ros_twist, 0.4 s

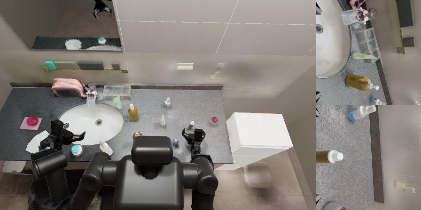R 342 -266 130, 90 -6 -42, -6 -100 0, 107. L 255 426 298, 75 -31 -58, -39 -92 -1, 107. Camera -96 -19 1235, 48 0 -87, 3 -100 2

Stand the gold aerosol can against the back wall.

right_twist: {linear: {x: 0.021, y: -0.002, z: -0.015}, angular: {x: 0.00, y: 0.00, z: -0.02}}
right_gripper: {position: 0.066}
left_twist: {linear: {x: 0.000, y: 0.000, z: 0.000}, angular: {x: 0.00, y: 0.00, z: 0.00}}
left_gripper: {position: 0.107}
